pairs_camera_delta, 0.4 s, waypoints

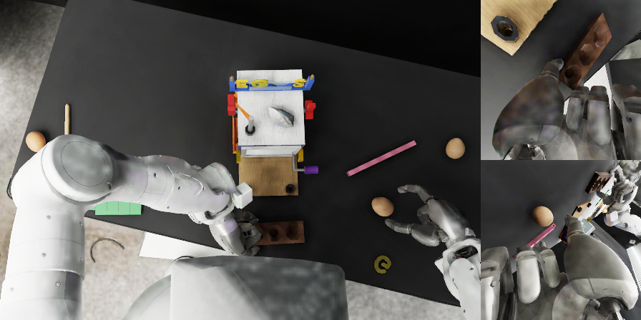R 375 119 940, -59 -5 80, -46 84 -29, 71, tips -57 -55 200, -55 -142 201, -24 -78 96, -5 -82 91, 16 -87 80. L 39 181 980, 74 10 67, 5 98 -20, 52, tips -50 65 199, -50 128 200, -25 77 99, -5 79 94, 14 83 85. Camera 1012, 0 -15 -99

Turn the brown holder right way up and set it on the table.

R: position x=+0 y=+0 z=+0 rotation rx=+0.0 ry=+0.0 rz=+0.1 grip=+2 thumb thumb_x=+0 thumb_y=+0 thumb_z=+0 index index_x=+0 index_y=+1 index_z=+0 | L: position x=+0 y=+0 z=-1 rotation rx=+0.1 ry=+0.0 rz=+0.1 grip=+9 thumb thumb_x=+0 thumb_y=+0 thumb_z=+0 index index_x=+0 index_y=+0 index_z=+0
